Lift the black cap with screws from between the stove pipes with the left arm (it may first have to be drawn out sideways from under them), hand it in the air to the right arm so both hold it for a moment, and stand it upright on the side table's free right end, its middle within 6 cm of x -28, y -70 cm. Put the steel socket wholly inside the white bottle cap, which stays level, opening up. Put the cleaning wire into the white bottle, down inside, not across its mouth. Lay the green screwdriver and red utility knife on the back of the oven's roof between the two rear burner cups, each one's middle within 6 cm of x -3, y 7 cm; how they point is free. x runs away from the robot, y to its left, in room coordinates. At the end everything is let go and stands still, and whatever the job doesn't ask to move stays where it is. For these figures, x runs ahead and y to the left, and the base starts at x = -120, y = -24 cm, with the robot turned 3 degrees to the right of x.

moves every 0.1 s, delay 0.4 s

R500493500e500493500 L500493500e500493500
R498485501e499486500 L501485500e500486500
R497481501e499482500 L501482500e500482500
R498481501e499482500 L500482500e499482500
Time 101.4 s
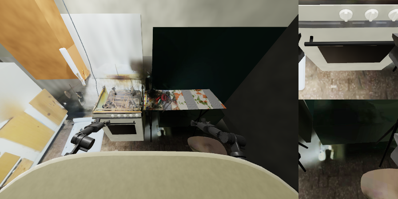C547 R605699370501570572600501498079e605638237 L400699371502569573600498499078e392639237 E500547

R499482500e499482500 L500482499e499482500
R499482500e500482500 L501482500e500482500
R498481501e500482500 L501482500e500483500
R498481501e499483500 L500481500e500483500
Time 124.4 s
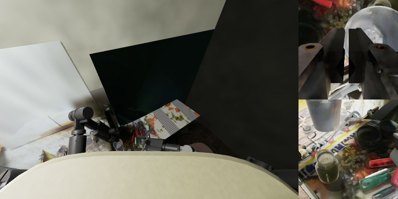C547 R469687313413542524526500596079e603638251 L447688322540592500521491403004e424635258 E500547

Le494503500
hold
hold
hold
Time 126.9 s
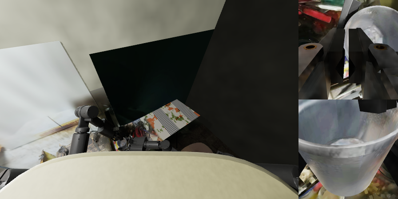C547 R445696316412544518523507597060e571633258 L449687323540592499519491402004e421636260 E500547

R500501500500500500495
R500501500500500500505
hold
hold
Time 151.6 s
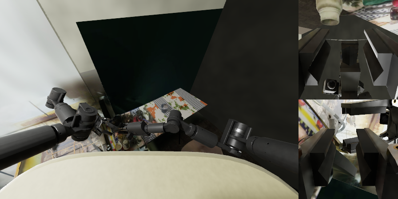C546 R451645324415549520452413510020e593616291 L446648325584551483521499598034e430599301 E500547

R491504501
R495502501500500501495
R499500500500500501495
R500501500500500500492
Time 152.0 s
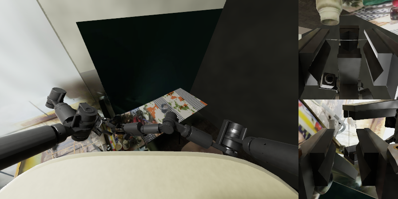C546 R447648325415549520452413509020e589616290 L446648325584551483521499598034e430599301 E500547

R500501500500500500494
R500501500500500500494
R500501500500500500495
R500500500500500500495
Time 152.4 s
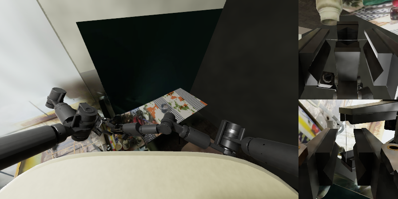C546 R445648325415548520453412509014e587616290 L446648325584551483521499598034e430599301 E500547

hold
hold
hold
hold
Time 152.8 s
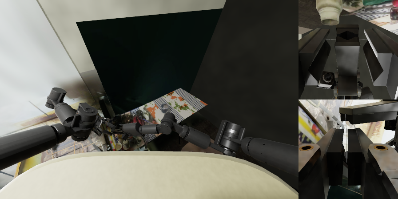C546 R445648325415548520453412510000e587616290 L446648325584551483521499598034e430599301 E500547

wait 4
L500501500500500500519
L500501500500500500519
L500500500500500500514
hold
hold
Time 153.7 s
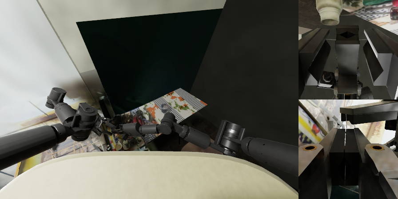C546 R445648325415548520453412510001e587616290 L446648325584551483521499598038e430599301 E500547

hold
hold
hold
hold
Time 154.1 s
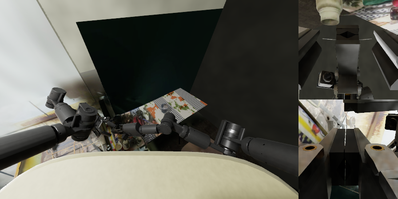C546 R445648325415548520453412510001e587616290 L446648325584551483521499598051e430599302 E500547

L495498501
L490495502
L486491502502501506505
L483489502503502512505
L487489500506504520511
L490494502507507524510
L497495498505504515507
R501498498496501501500 L498493492506505517511
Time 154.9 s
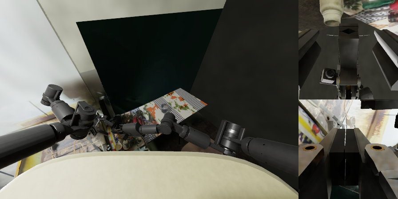C546 R445648325415548520453412510001e587616290 L440644326579559483522499598054e429599301 E500547

R503499498493502502500 L495491495508506526509
R505501497489504504500 L496491494508507524512
R507501496486505505500 L496493495506506519508
R511502495480507507500 L497496497504504513507
